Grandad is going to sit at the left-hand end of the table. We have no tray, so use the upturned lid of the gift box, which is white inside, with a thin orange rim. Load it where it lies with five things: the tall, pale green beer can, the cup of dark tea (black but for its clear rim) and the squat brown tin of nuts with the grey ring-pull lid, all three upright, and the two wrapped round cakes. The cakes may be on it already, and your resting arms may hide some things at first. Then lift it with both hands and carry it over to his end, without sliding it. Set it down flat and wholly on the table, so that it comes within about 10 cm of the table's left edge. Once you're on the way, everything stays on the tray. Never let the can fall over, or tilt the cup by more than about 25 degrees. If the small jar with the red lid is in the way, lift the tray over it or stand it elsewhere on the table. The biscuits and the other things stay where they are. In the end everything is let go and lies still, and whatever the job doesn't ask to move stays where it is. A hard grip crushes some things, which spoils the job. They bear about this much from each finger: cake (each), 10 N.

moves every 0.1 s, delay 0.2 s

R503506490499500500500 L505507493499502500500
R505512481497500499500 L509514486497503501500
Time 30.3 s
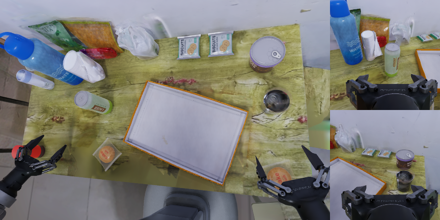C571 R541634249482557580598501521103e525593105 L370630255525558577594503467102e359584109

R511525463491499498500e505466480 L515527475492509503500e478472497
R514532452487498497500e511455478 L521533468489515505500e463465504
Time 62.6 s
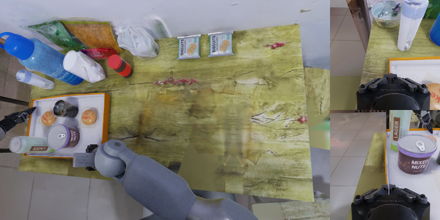C571 R370673247421561503503500600003e506626200 L294671293499578563600502499003e307546188

R497498502 L499500503
R497498502e503497509 L499500503
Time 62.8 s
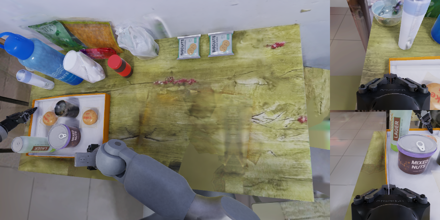C571 R370675247421562503503500600003e507626201 L294672293499578563600502499003e307546188

R497498501e504496511 L499500502
R498498501 L500501501
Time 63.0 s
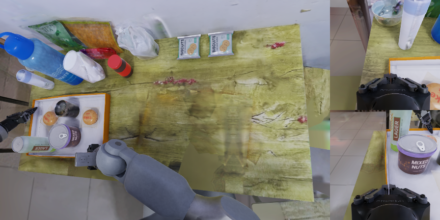C571 R370675248421561503504500600003e507626202 L294672294499578563600502499003e307547189

R498497501
R498497501
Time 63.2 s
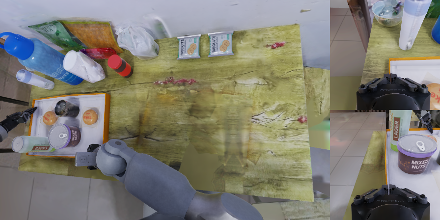C571 R370675248421561503503499600003e507625203 L294672294499577563600502499003e307547189

R498497501
R499497500
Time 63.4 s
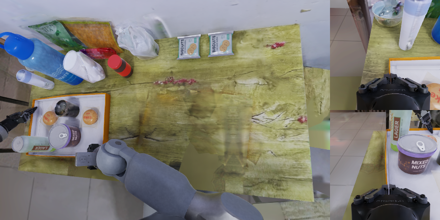C571 R370675248421561503503499600003e508625204 L294672294499577563600502499003e307547189

R499497500
R499497500
R499497500
R499497500
R499498500500499501530 L500501501500500500530
R499498500500499501530 L500501501500500500530
R502503501500500499523 L500500500500500500523
R503506501499501499507 L499500499500499500507
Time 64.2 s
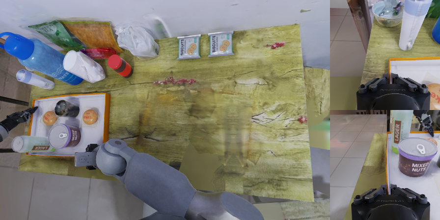C571 R369673248420559502502499600025e508625204 L294673294499577563600502499025e307547189

R502497501e506495510 L500492499
R502488500e507494514 L500484499
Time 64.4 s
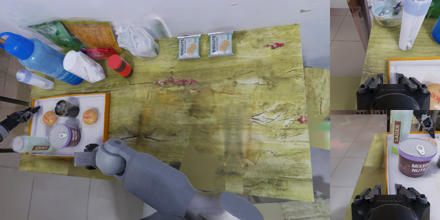C571 R369673248420560502502499600030e508625205 L293672294499577563600502500031e307547189

R505473501 L498470498
R508463500 L498461495
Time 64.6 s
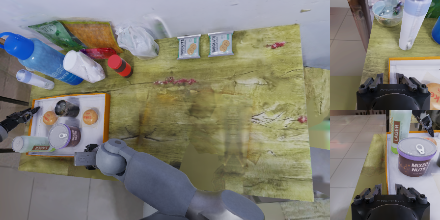C571 R369671248420560502503500600031e509624206 L293670294498578563600502500031e307545187

R517461500 L496461485
R524464501 L496465478
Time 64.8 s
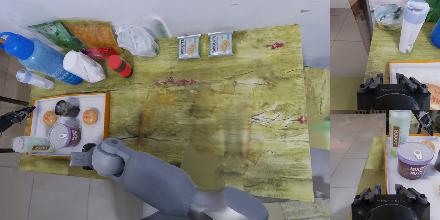C571 R371665247420561502503500600031e511623208 L292662292498578563600503500031e306540183

R524475501e535478530 L496477478
R520483502e534474534 L497485481
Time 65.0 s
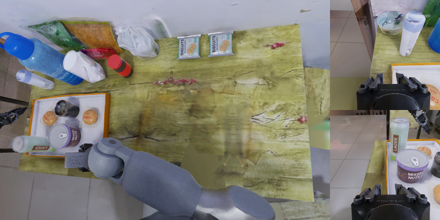C571 R376658247420560502503501600031e516621211 L291655288498577563600503500031e306535179

R514495502503499498500 L501494489
R505500500 L500499496
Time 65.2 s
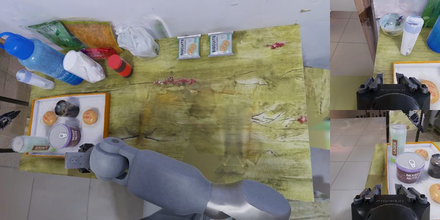C571 R380653248420560502504501600031e522617216 L290652284498577564600502500031e307531175

L503501500
L502501499
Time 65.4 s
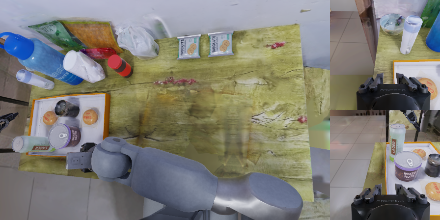C571 R381653248420560503503499600031e524615218 L289651283498577563600503500031e307530174

L502501499
hold
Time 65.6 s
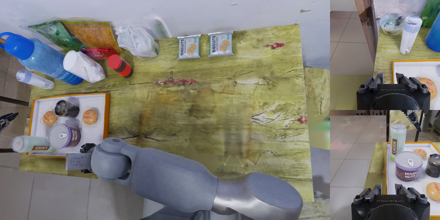C571 R381653248420560503503499600031e524615218 L290651283498577563600502500031e307530174

hold
hold
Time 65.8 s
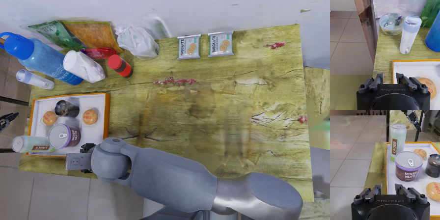C571 R381653248420560503503499600031e524615218 L290651283498577563600502500031e307530174

hold
hold
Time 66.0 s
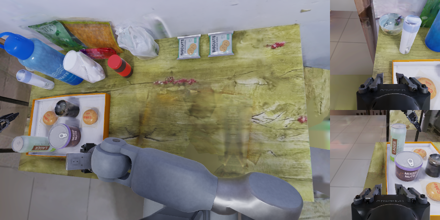C571 R381653248420560503503499600031e524615218 L290651283498577563600502500031e307530174

hold
hold
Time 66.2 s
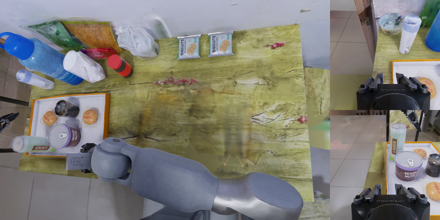C571 R381653248420560503503499600031e524615218 L290651283499577563600502500031e307530174

hold
hold
